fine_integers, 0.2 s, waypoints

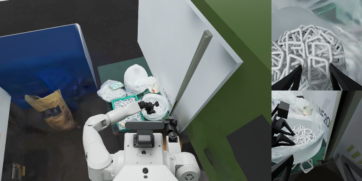R 442 -244 164, 92 1 -38, 1 -100 -1, 89. L 566 -136 75, 17 -59 -79, -97 -23 -4, 53. Camera -113 44 1509, 53 0 -85, 0 -100 1
44246,-24449,16381,-25972,-60,-17408,8926,56600,-13627,7473,20839,-16651,7431,5293

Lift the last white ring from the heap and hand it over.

44246,-24449,16381,-25972,-60,-17408,8927,56341,-12834,9842,20498,-16830,7405,5446
